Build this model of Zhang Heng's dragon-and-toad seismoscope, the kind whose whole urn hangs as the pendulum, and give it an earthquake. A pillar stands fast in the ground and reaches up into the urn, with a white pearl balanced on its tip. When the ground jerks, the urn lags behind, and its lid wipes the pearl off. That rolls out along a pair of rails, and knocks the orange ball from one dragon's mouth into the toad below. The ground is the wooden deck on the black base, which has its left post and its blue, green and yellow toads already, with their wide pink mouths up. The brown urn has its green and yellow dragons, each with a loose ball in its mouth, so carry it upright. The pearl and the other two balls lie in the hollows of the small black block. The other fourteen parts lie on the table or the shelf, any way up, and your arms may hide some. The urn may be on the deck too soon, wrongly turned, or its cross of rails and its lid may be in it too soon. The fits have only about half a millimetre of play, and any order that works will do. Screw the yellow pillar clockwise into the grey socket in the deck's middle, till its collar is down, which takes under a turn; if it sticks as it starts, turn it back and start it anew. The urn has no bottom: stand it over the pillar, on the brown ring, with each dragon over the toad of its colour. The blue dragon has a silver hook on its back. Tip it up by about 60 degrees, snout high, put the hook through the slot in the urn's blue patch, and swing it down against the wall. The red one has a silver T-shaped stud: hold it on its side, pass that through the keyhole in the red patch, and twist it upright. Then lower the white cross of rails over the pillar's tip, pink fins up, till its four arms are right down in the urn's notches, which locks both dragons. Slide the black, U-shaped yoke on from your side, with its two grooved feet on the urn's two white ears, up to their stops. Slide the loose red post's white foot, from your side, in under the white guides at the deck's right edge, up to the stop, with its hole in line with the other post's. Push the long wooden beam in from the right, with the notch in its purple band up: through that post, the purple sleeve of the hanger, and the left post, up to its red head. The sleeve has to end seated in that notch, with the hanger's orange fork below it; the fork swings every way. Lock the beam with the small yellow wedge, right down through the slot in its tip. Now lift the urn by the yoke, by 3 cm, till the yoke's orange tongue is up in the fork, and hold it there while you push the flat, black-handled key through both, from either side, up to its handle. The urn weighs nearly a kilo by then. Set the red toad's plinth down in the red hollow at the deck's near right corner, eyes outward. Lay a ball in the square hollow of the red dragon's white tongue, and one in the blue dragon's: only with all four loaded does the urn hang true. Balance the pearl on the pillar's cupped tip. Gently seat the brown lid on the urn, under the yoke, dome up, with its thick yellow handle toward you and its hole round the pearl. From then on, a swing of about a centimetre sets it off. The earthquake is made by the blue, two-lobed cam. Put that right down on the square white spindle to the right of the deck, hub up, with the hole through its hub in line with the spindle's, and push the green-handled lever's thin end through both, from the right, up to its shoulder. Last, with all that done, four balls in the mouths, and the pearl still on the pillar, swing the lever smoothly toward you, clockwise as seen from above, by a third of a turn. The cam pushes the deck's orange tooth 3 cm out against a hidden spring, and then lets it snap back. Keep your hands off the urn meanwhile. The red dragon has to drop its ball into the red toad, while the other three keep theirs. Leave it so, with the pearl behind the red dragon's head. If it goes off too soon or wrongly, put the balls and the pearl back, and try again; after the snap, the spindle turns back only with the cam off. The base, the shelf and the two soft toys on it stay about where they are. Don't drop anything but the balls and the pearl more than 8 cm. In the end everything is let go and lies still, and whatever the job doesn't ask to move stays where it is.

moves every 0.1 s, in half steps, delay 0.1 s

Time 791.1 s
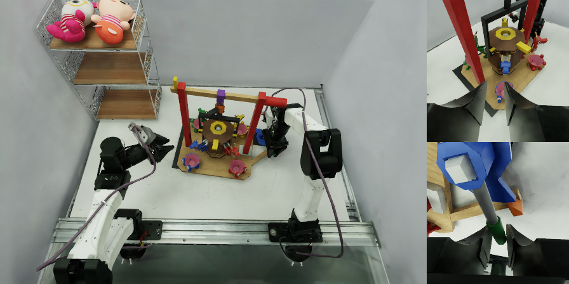C559 R571730372490599496599511513021 L469679357580509560560500420029

R427480500504552522500
R428480505504550522500
R430478505504544522500
R439480510508536517500
R456478515509524511500
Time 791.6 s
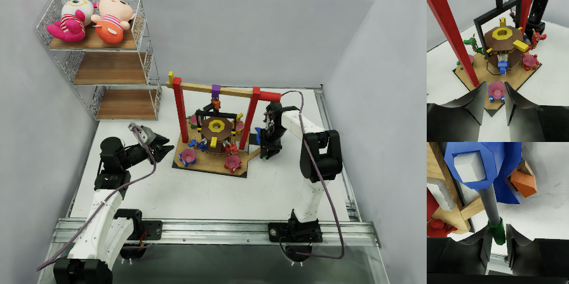C559 R563731371484599498598516489020 L469679357580509560560500420029

R465478515510516509500
R471476515510510509500
R475476516510508507500
R479478515510506507500
R481478515510504507500
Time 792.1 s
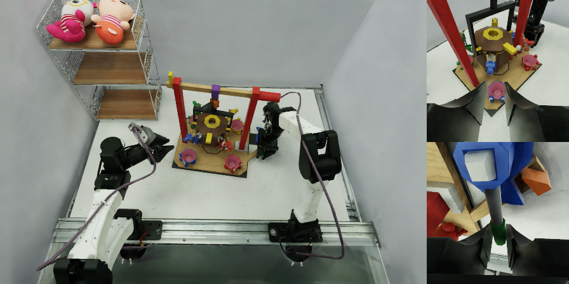C559 R560731371483599498597517483020 L469679357580509560560500420029

R484476514510502507500
R484478514510502507500
R485478515510502507500
R488480513511502505500
R494486513509502505500
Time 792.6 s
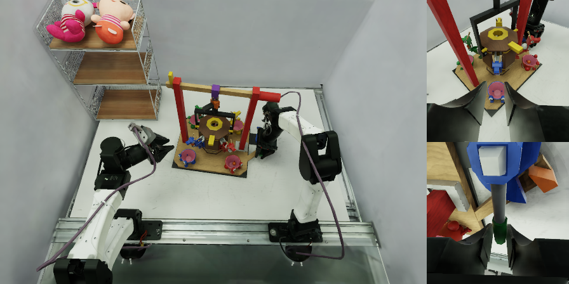C559 R558729372481598501597519482020 L469679357580509560560500420029

R497494510506500502500
R500500506
R501504504
R501504504
R501504502
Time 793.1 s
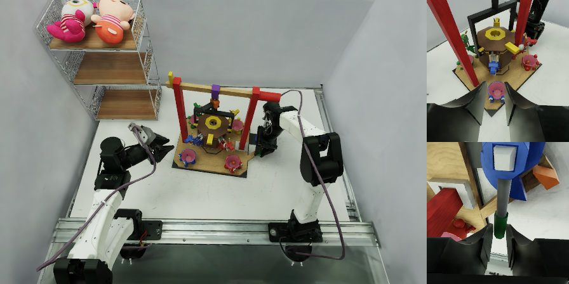C559 R558727372480598503596521482020 L469679357580509560560500420029

R501504502
R501504502
R501504502
R501504502
R502504501
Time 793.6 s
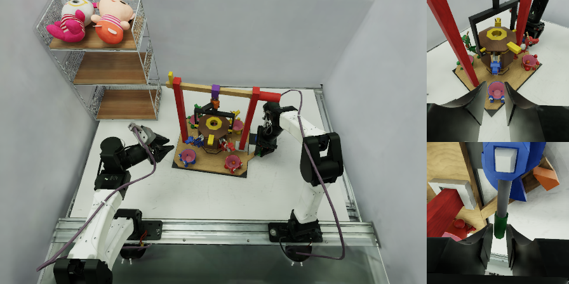C559 R558727373479598504596521482020 L469679357580509560560500420029

R502504501
R502504501
R502504501
R502504501
R502504501
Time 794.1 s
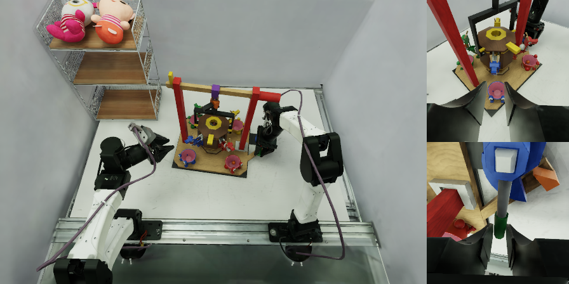C559 R558727373479598504596521482020 L469679357580509560560500420029

R502504501
hold
hold
hold
hold
hold
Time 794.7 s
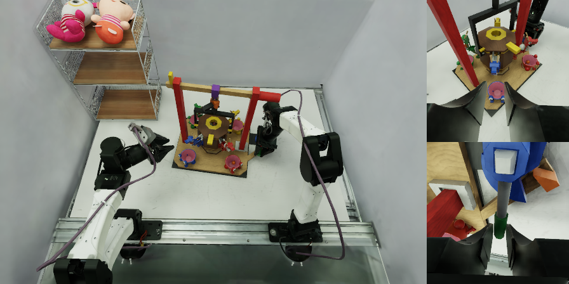C559 R558728373480598503596521482020 L469679357580509560560500420029

hold
hold
hold
hold
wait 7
R501500498500500500513
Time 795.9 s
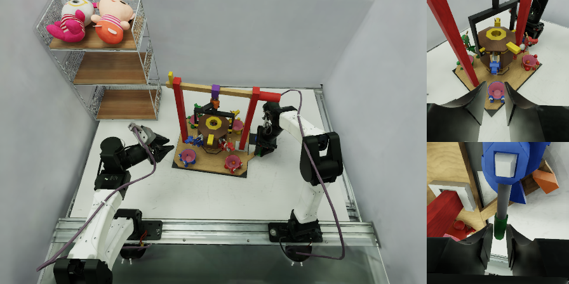C559 R558728373480598504596521482020 L469679357580509560560500420029

R501500498500500500513
R501500498500500500510
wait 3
R501498496
R500498494
R496496484
R494494476
R495488457
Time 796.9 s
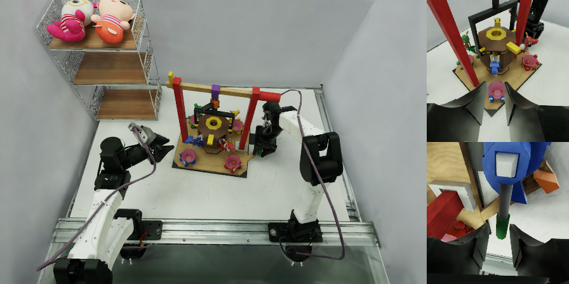C559 R557728373480598503596520483032 L469679357580509560560500420029

R499478444498502499500
R518460443500500500500
R536448446500500500500
R563440445
R583436442494500500500
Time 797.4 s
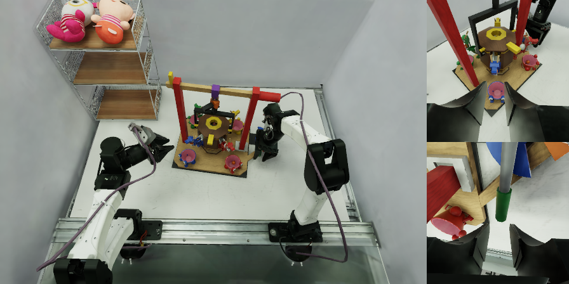C559 R559722365480598505597521486032 L469679357580509560560500420029

R592438447492502500500
R587440450492502500500
R562450457494500500500
R544458471498500501500
R524468480
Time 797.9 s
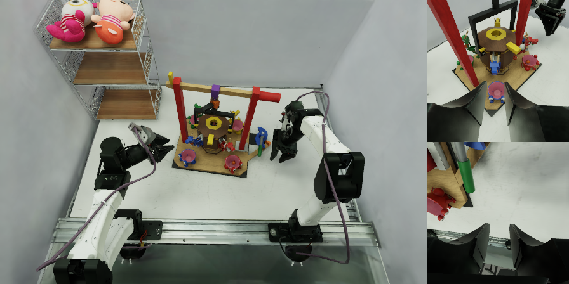C559 R573714360481598504597520483032 L469679357580509560560500420029

R513478485
R508482488
R505484491
R505484491
R504484493
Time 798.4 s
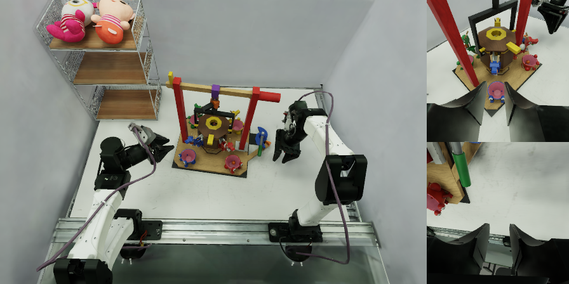C559 R574713359481598503597520484032 L469679357580509560560500420029

R504486493
R503488497
R501494498
hold
hold
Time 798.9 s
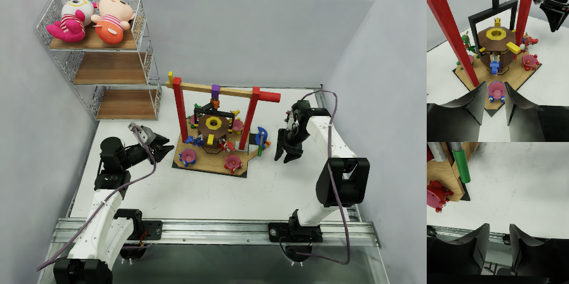C559 R575710358480598504596520483032 L469679357580509560560500420029

hold
hold
hold
hold
hold
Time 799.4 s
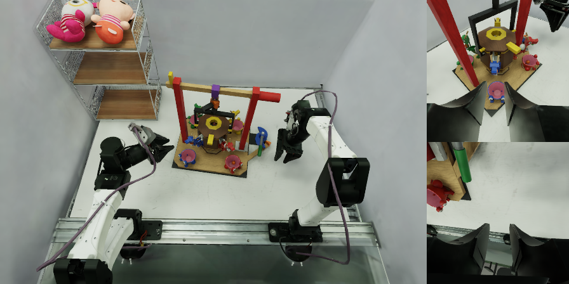C559 R575710358480598504596521483032 L469679357580509560560500420029

hold
hold
hold
hold
hold
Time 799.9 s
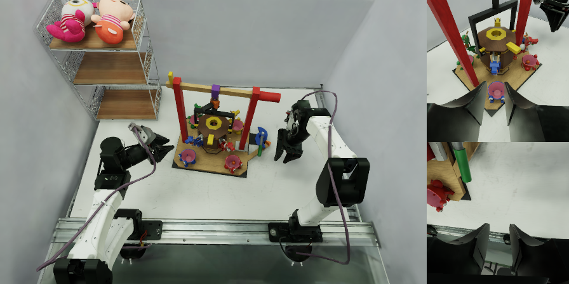C559 R575710358480598504596521483032 L469679357580509560560500420029

hold
hold
hold
hold
hold
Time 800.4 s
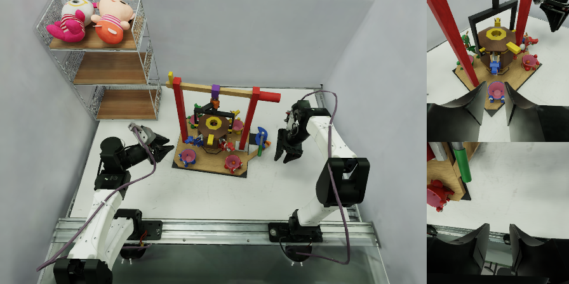C559 R575710358480598504596521483032 L469679357580509560560500420029

hold
hold
hold
hold
hold
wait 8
done
